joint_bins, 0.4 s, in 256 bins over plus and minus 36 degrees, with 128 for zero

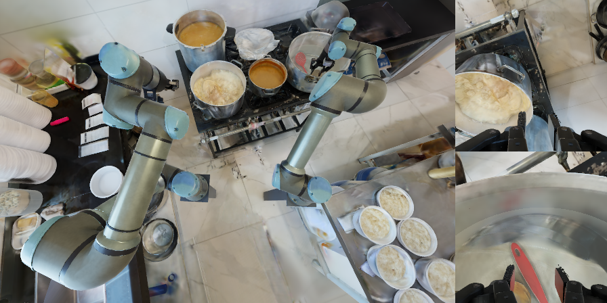R joints 70 -41 57 -105 -90 -8, 785 -448 68, -3 2 -100, 20 98 1, 49. L joints 72 -126 113 -103 -81 -15, 373 366 409, 47 2 -88, 0 100 2, 27. Camera -70 92 971, 29 3 -96, 4 -100 -2

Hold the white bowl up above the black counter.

128 121 87 176 128 128 142 128 128 128 128 128 128 79
